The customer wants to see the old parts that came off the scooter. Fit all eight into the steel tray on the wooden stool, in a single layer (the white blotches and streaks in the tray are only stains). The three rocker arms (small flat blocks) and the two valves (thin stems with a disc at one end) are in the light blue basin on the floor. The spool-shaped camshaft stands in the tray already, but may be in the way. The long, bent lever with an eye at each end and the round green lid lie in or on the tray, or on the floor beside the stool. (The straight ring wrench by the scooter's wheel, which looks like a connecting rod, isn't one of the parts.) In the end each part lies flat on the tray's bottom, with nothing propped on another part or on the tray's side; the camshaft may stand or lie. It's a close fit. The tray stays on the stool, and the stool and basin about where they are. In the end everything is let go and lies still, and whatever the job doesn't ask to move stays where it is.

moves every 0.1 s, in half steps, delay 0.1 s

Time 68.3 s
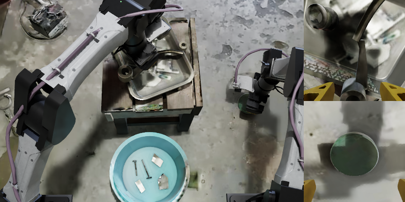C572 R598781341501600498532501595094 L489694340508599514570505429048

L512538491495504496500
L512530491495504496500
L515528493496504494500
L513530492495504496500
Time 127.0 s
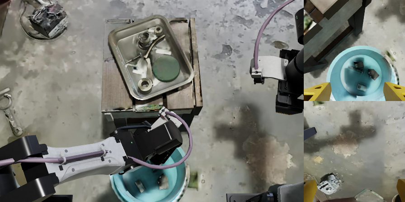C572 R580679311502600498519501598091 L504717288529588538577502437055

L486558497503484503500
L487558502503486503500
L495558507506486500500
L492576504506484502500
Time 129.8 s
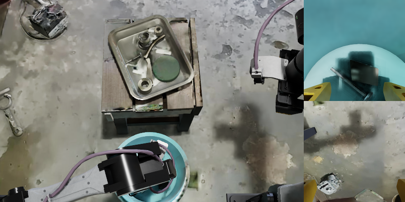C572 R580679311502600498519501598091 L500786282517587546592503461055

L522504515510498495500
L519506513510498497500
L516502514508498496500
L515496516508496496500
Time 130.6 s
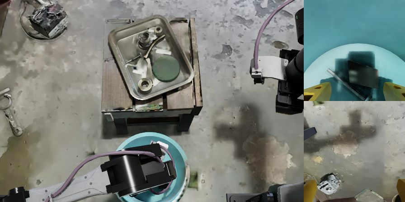C572 R580679311502600498519501598091 L500789282518586547592502461055

L517492517507498498500
L517492517507498498500
L515494516507498498500
L514494516507498498500
L514492516507498498500
L514494516507498498500
L514494516507498498500
L514494516507498498500
L514494516507498498500
L514494516507498498500
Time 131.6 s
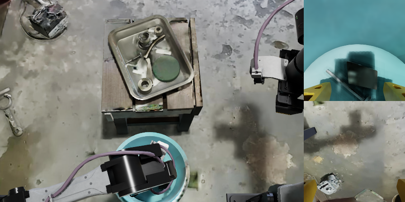C572 R580679311502600498519501598091 L501788282518586548592502461055

L510494512507498498500
L505496508
L501498504
hold
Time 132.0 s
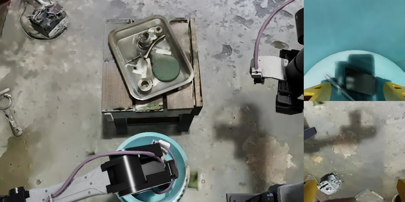C572 R580679311502600498519501598091 L502788283518585550592502462055

hold
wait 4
L504510499
L504518499
L501518498
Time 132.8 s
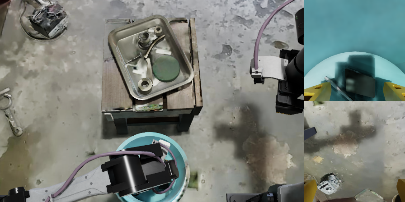C572 R580679311502600498519501598091 L503789284518584551593502462055

L499516497
L503514497
L505514498
L505514498
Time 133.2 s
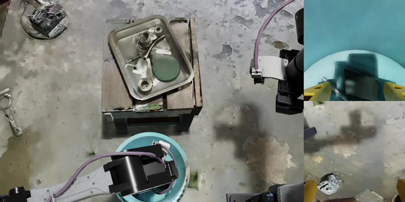C572 R580679311502600498519501598091 L502792284518584551592503462055

L503512499
L503512499
L503508499
L503504499
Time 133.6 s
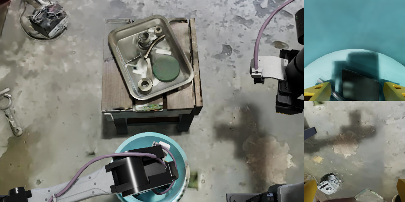C572 R580679311502600498519501598091 L503794283518584550592503462055

hold
hold
hold
hold
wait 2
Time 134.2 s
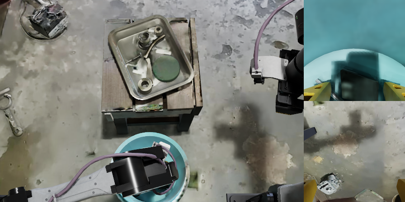C572 R580679311502600498519501598091 L503794283518584551592503462055

L503504499
L503510499
L503512499
L500514500
L498514499
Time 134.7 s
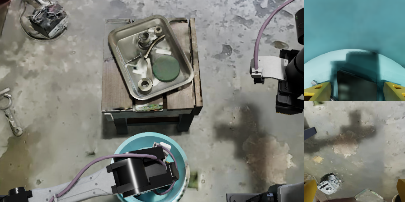C572 R580679311502600498519501598091 L504796283519584551593502462055

L498510499
L496504499
L498500499
hold
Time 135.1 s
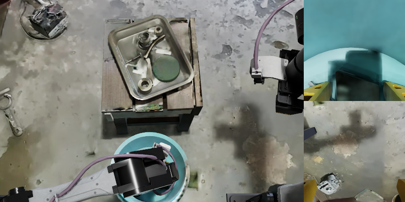C572 R580679311502600498519501598091 L504797283519584551593502462055

hold
L500500500500500500460
L500500500500500500460
L500500500499500502460
L500500500499500502460
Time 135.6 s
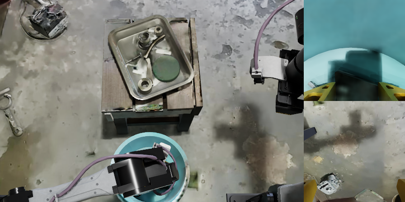C572 R580679311502600498519501598091 L504797283519584551593502462042

L499500502498500499460
L497484501
L498468499
L498428499
L506386502
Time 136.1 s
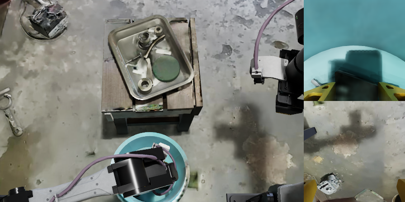C572 R580679311502600498519501598091 L502797282517585550593504462042

L523352508499502496490
L530338511501506492490
L522340510498516495490
L509348510496524501490
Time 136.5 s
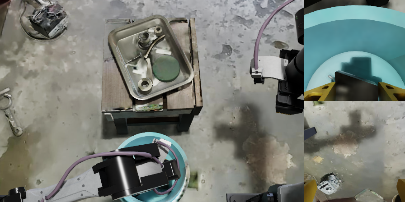C572 R580679311502600498519501598091 L503776283518585550592503461042

L505352508493530502490
L504352512494532500490
L505350508494536500490
L504352506494538500490
